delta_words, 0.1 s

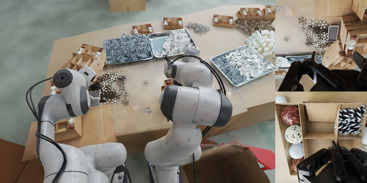R 283 947 637, 0 100 0, -97 0 -26, 2. L -276 738 487, -5 89 45, -100 0 -9, 88. Camera 1125, -1 84 54, 100 2 0

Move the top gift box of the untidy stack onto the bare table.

R away 20 tipaway 0 close 2
